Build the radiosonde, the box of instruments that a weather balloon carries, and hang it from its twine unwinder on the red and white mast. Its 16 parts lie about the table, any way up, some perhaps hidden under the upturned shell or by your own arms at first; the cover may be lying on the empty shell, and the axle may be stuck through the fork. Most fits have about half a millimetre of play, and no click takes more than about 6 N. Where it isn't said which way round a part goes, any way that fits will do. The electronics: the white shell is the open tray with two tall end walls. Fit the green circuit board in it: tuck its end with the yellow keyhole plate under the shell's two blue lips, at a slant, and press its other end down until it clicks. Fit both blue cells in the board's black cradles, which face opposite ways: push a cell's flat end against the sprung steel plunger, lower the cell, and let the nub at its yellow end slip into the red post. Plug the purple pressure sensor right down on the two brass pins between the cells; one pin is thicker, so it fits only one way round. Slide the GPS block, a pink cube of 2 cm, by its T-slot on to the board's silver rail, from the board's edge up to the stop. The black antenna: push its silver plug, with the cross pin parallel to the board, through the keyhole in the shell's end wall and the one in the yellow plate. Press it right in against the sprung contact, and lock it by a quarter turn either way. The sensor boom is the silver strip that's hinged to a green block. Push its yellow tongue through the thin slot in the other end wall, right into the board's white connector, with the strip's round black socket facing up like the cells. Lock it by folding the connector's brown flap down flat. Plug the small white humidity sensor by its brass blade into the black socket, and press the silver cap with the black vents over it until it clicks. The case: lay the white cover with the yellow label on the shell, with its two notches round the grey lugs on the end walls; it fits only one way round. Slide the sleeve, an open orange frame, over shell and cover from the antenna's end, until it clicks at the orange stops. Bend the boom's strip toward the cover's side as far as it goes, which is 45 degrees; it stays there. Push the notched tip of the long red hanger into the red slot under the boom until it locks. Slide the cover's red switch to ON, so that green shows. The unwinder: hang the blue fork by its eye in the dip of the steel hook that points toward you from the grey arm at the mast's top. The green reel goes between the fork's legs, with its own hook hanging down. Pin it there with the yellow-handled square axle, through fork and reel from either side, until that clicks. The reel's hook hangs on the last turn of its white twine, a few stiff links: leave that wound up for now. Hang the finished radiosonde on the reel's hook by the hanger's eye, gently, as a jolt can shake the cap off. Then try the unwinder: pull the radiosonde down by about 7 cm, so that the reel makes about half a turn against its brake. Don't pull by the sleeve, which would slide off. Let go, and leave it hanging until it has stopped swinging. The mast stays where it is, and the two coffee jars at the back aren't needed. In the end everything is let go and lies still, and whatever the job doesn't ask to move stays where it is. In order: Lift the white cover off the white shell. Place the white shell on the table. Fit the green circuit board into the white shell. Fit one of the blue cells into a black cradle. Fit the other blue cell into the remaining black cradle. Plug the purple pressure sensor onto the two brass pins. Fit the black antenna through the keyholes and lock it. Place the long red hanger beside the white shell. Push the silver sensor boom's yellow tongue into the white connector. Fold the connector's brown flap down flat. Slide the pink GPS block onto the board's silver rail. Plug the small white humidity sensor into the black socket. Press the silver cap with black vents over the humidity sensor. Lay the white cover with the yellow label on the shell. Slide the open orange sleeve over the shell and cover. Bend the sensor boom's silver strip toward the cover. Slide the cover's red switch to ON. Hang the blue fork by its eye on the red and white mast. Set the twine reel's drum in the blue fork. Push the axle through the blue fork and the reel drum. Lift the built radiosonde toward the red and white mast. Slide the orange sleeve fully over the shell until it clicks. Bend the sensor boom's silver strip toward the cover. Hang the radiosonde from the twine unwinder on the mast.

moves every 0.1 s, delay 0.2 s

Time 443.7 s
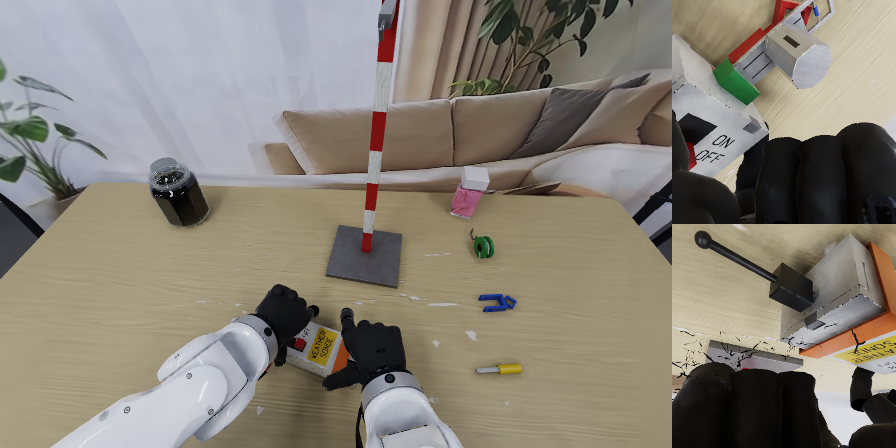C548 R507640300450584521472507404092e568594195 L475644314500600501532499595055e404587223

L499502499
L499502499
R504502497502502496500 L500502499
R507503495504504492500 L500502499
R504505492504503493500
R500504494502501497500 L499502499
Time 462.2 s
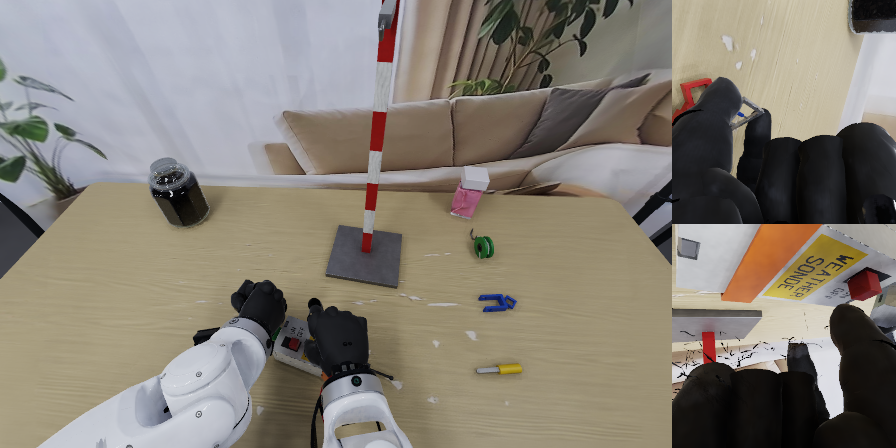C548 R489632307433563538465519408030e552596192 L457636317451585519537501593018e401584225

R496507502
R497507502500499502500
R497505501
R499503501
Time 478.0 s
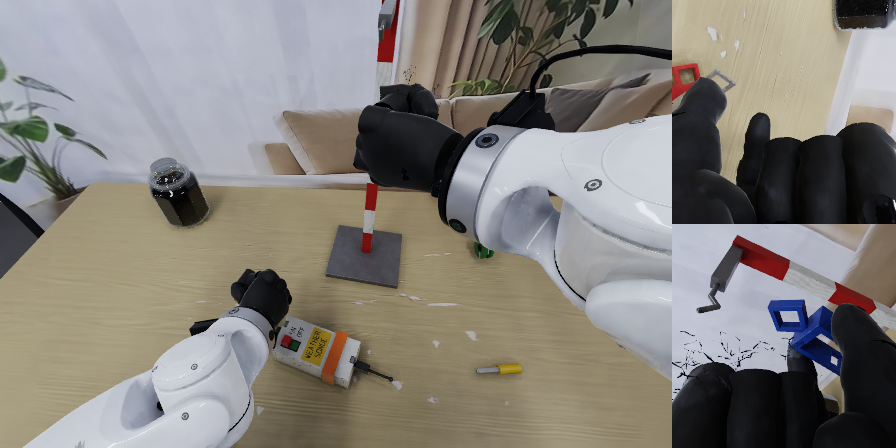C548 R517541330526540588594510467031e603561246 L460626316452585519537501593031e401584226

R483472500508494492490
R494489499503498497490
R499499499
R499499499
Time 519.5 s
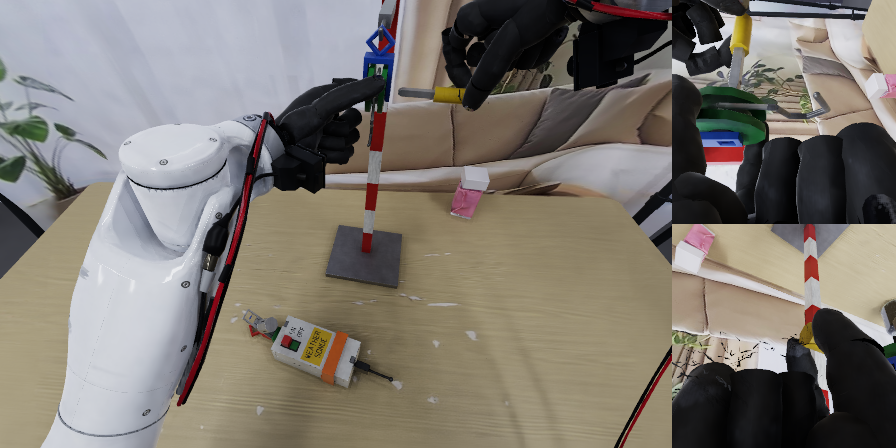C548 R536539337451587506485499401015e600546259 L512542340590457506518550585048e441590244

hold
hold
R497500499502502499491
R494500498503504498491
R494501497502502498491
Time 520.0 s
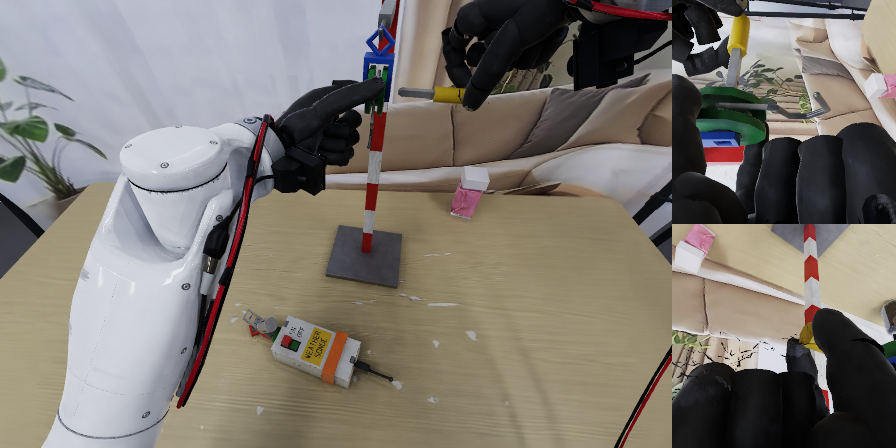C548 R536539337451587507484500401015e600546259 L512542340590457506518550585048e441590243

R497501497
Re504494499
Re504494499
hold
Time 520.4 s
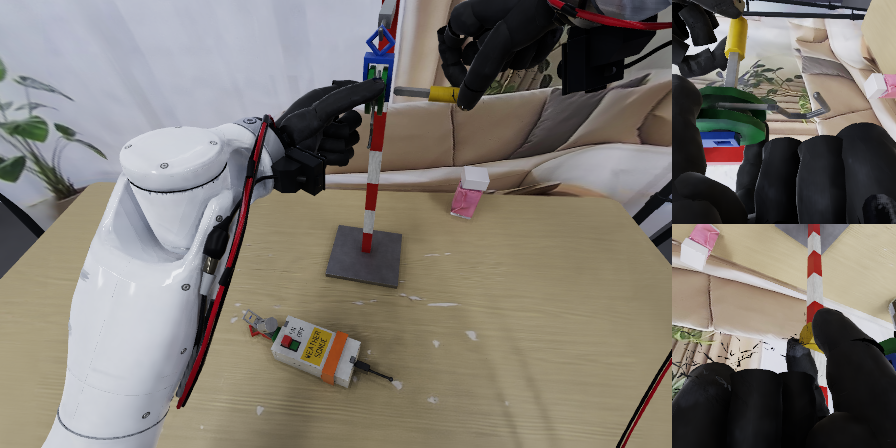C548 R535538336452587511482502402015e600546259 L512542340590457506518550585048e441590243

hold
hold
hold
R499502500
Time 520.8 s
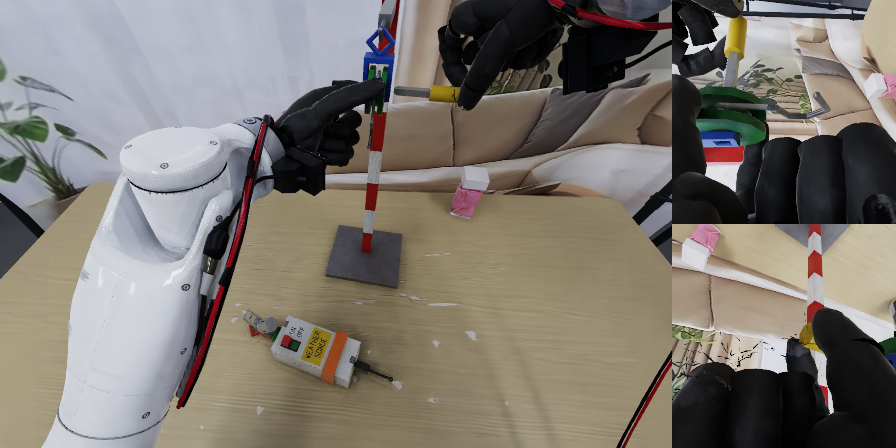C548 R535538336453587511482503402015e601544259 L512542340590457506518550585048e441590243

R498502500498500500491
R498501500
hold
hold
hold
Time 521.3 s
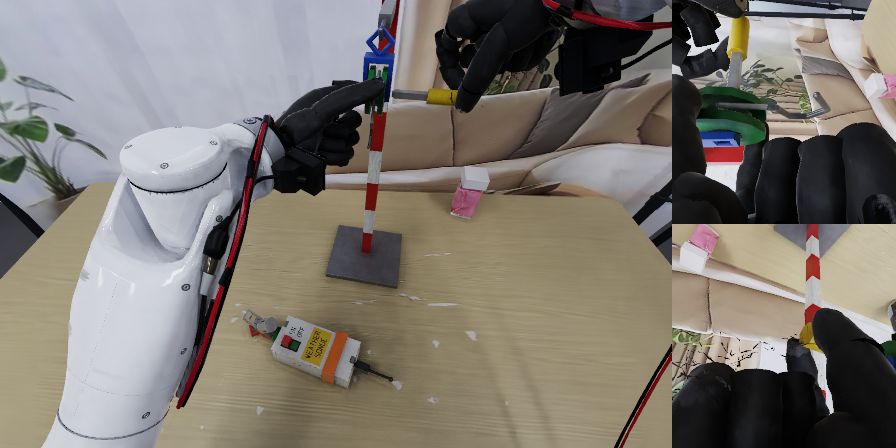C548 R534539336453588510482501402015e600544259 L512542340590457506518550585048e441590243

R501499500500499501491
R502499501
R502499502
hold
hold
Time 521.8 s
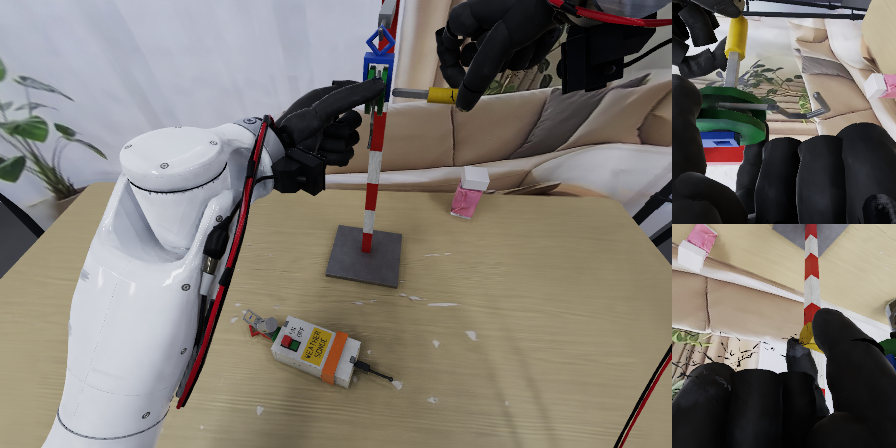C548 R535539336452587509483501401015e600544259 L512542340590457506518550585048e441590243

hold
R499500500
R497500500
R496501500501500501491
R496501501
R496502500501500501491e504497497
R496502500502501502491e505497496
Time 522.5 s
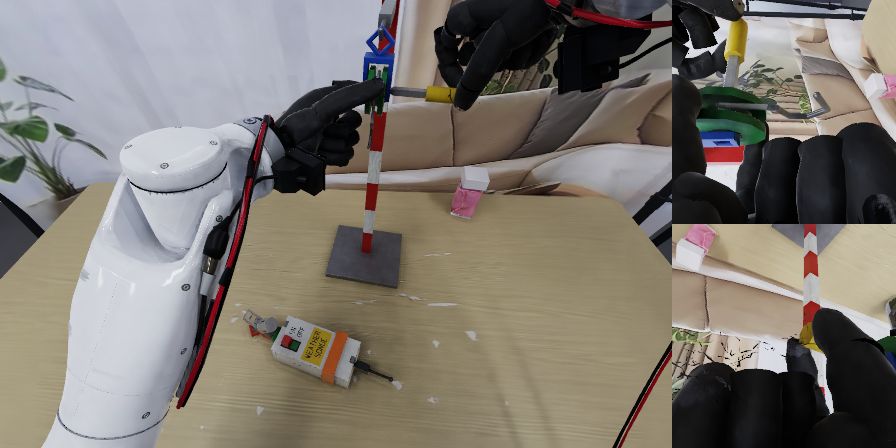C548 R534539337451587510483501402015e600544259 L512542340590457506518550585048e441590243

R497501500
R495501500
R496501500
R497500499
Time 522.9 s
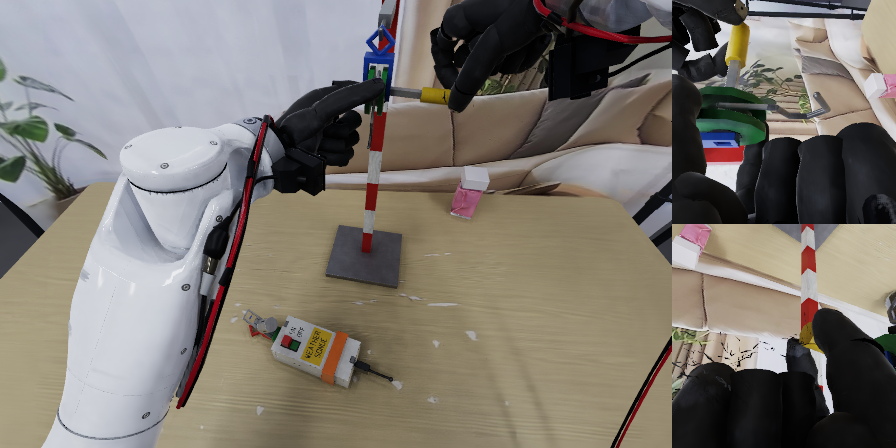C548 R532539337450586512481503402014e601544259 L512542340590457506517550585048e441590243

hold
hold
R496499500
R493498501
R494499501
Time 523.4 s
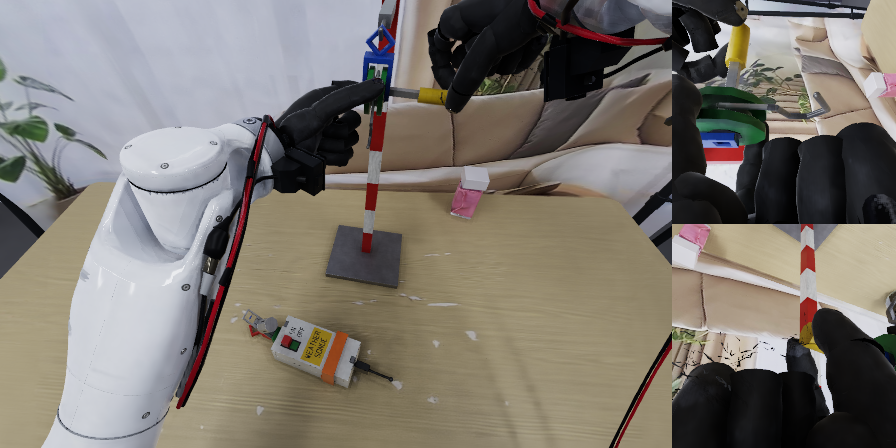C548 R532539337450586512481503402014e601544259 L512542340590458507517550585048e441590243

R493498501500499500491 L502500500
R492498501 L502500500
R494498501500499499491
R494499501e500493502 L501500500
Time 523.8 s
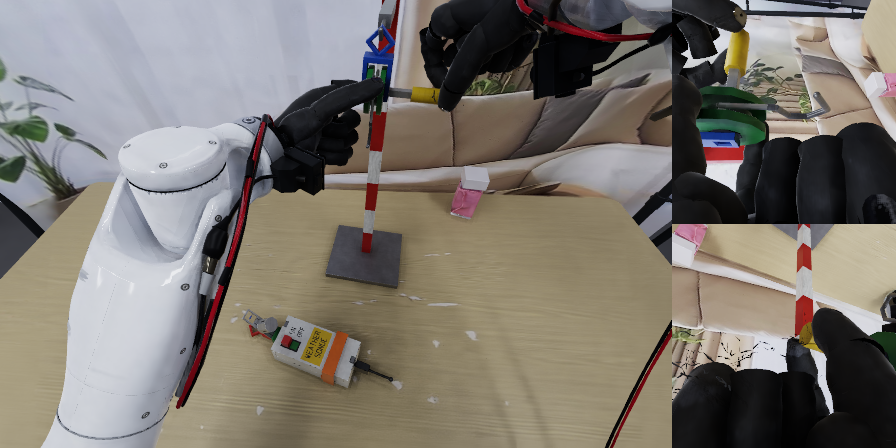C548 R530539338450586512482503402014e599544261 L512542340590457507517550585048e441590243

R493499501e500492503 L501499500
R495499501
R494499501
R492500501
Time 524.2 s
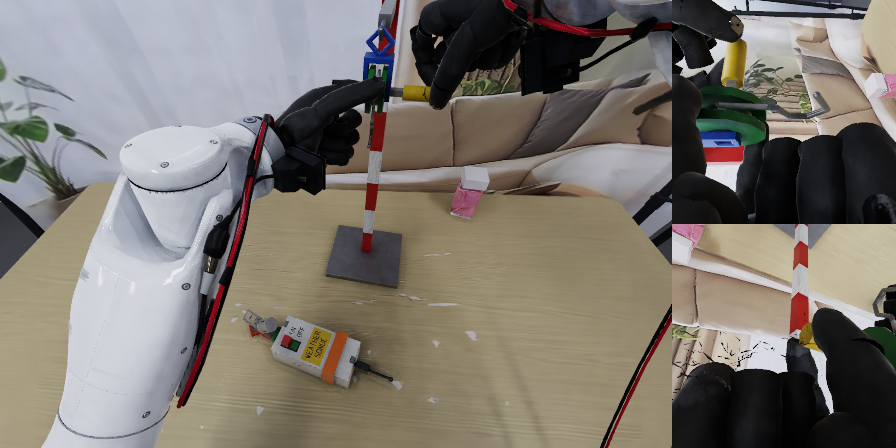C548 R527539338451586511482503402014e598541262 L512542340590457506517550585048e441590243

R493499500
R494499500
R493499501 L500499500
R494500501 Le495499503
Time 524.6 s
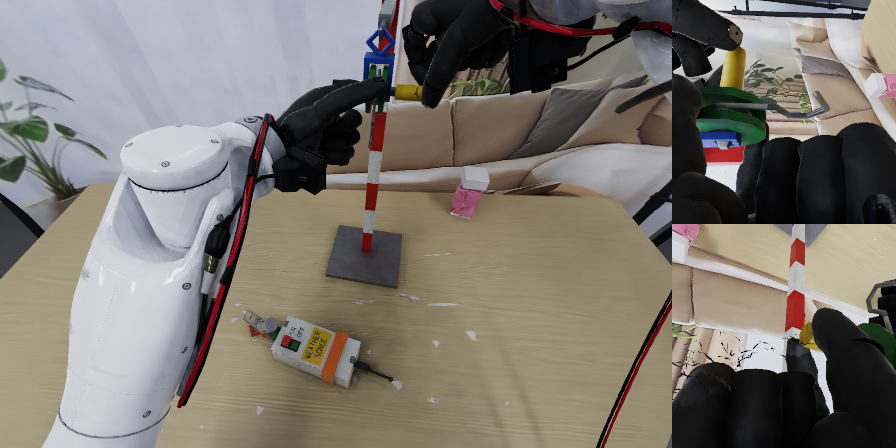C548 R525538339451586511483503402014e597541263 L512542340590457506517550585048e441590244

R494500500 L500499500e494499503
R493500500e500493502 L501499499
R494499500e501493501 L502499499
R496499499 L503499498
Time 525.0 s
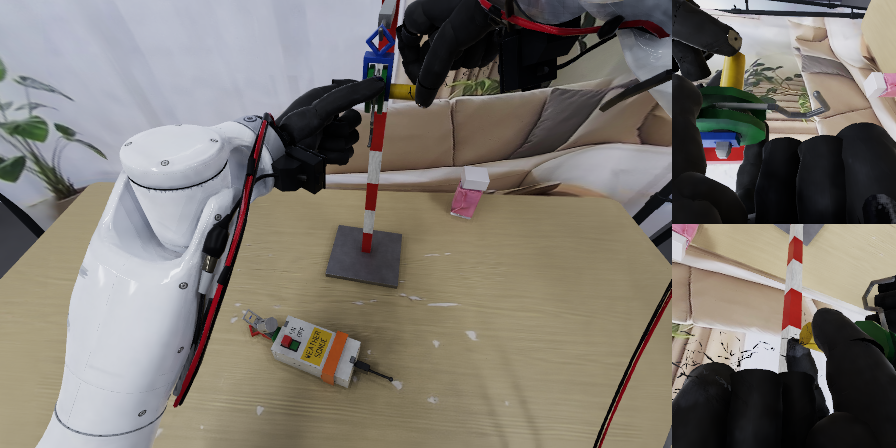C548 R524539339451586512482503402014e596541264 L512542340590458507517550585048e440590244

R500500500500500500491 L500500500
hold
hold
hold
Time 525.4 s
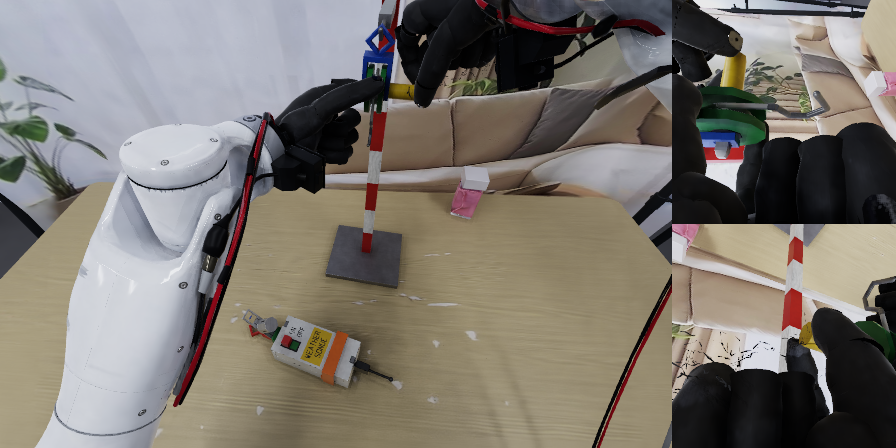C548 R523539339451586511481503402014e596539264 L512542341590458507517550585048e440590244

hold
R499499500500500500514 L499500500500500500526
R499499500500500500509 L498500500500500500526
R499499499500500500505 L500503498500500500521
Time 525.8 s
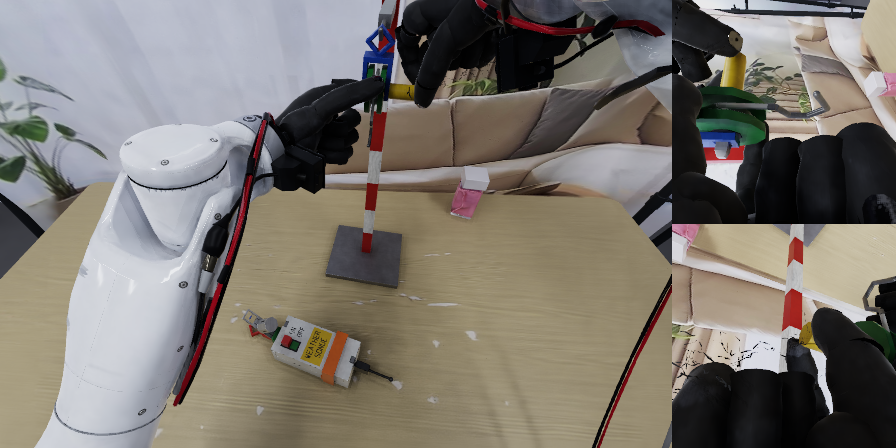C548 R523539339451586511481503402014e596539264 L512542341590458507517550585048e440590244

R501500500 L500505498
L488508500
R501500499 L474508503
L468514502502499505522
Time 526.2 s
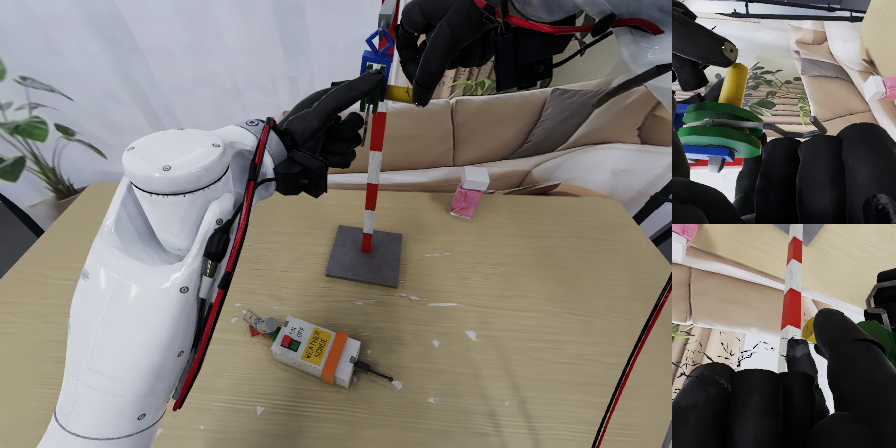C548 R523538339451586511482503402016e596539265 L512543339590458505518550585065e438590243

L470520498505501510522
R501500500 L478526494506503514511
Re504495498 L484528492507504517500
Re504495497 L489529490508505517500
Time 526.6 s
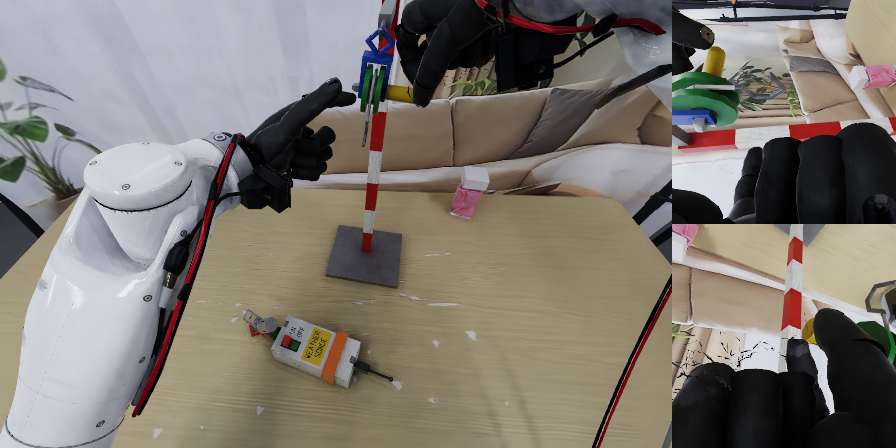C548 R523538339451586512481503402016e597539264 L503549338594466501516548586086e428590241

R502500501 L490528490508505517500
R501500500 L490529490508505518500
L490528490508505518500
R500500499500500500509 L490527490508505517500
